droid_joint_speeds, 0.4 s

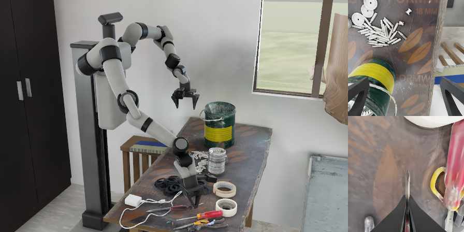R joints -32 20 -28 -44 -12 36 -36, 526 -335 33, 22 -4 -97, 63 -75 18, 3. L joints -55 74 -74 -142 -7 58 -57, 313 181 270, 5 0 -100, -100 1 -5, 89. Camera 908 -1658 924, -32 88 -34, 94 34 0

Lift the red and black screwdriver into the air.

[-0.14, 0.07, -0.25, 0.01, 0.29, 0.04, 0.06, 1.00, 0.00, 0.00, 0.00, 0.00, 0.00, 0.00, 0.00, 0.01]
